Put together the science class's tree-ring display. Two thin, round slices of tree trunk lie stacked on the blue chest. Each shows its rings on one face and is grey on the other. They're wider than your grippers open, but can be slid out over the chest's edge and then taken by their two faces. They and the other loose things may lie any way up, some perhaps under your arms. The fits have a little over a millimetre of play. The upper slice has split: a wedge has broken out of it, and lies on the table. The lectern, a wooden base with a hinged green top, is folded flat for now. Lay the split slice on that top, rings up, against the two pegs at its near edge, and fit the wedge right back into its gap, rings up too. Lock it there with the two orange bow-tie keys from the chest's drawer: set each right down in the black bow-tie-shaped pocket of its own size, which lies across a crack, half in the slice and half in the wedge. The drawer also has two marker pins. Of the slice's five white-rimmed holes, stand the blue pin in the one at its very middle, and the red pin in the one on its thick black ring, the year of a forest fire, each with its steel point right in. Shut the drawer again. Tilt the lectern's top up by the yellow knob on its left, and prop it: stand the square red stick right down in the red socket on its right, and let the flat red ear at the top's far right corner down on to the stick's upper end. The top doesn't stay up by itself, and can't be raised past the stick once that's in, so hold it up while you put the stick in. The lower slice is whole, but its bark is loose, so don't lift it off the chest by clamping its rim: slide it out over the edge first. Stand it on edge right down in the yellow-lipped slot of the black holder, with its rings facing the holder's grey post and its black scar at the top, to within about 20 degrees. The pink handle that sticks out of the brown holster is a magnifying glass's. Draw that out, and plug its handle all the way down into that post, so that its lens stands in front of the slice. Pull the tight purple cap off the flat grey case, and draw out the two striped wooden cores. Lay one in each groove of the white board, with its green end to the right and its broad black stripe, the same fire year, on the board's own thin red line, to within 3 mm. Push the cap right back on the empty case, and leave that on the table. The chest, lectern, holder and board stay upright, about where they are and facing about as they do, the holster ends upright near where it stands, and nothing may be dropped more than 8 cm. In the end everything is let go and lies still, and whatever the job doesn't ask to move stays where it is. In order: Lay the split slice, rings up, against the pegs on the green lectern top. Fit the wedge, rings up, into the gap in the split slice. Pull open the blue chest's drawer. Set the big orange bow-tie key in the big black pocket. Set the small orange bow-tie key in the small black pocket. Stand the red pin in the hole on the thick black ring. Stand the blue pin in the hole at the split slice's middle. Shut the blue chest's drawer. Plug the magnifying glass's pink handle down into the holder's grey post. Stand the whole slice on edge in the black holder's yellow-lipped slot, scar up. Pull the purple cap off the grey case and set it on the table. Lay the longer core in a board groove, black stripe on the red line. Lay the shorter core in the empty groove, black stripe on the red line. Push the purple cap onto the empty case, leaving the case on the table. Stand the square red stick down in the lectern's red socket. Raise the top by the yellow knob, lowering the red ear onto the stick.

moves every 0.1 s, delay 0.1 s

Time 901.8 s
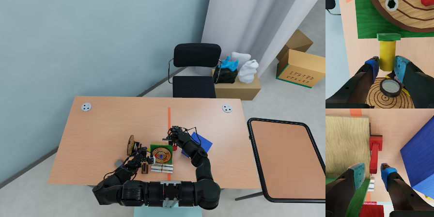C559 R519807357499600494600501499019e549741316 L471800348530562572496576436018e425745274

R522464501502500500500
R537463497502500502500
R550464494502500502500
R551463492502499502500
R550462492502499503500
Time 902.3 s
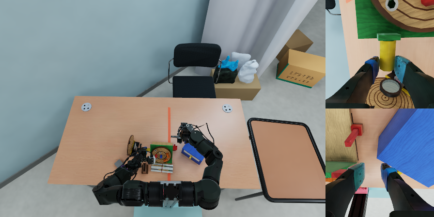C559 R534791355497600495600503498019e568737313 L471800348530562572496576436018e425745274

R551462492502499503500e546470481
R549480481512498505500
R544498467521497508500
R518524455521497502500
R492539456520499495500
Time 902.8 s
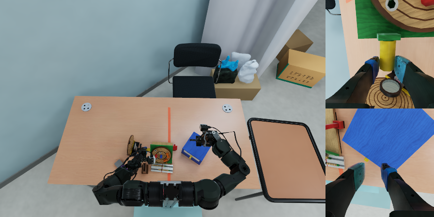C559 R558781348488598518599513501019e590731294 L471800348530562572496576436018e425745274

R462541455514501494500e483558456
R455536456510506492500e444595442
R455529463510512496500 L501510512
R462529459506515498500 L502519523
R477520469500510500500 L501519520
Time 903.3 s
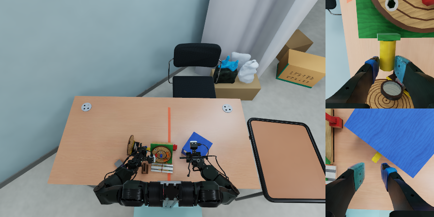C559 R543796334501589545600499500019e581753274 L471802351530561573496577437018e426746274

R491507486498503501500 L500515512
R503498501e491504491 L499509504
R501499500e491503491 L499505500
R499500498 L499503498499500501520
L499503498499500501520
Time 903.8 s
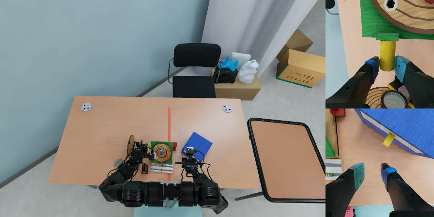C559 R539799328504590544600499494019e570760264 L472806356530562573497577436019e430750278

L499503499499500501515
L495503500
L495502500
L496501500
L497501500
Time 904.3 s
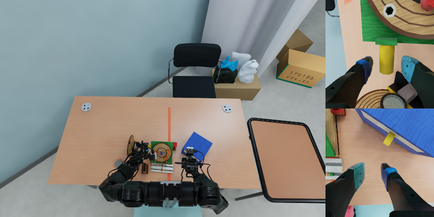C559 R539799328504590544600499494019e570760263 L473806355531561572497577436036e430750278

L494494491
L490487483500499500500
Re488504491 L491483478
Re484505489 L494482479
R499501498 L498488488
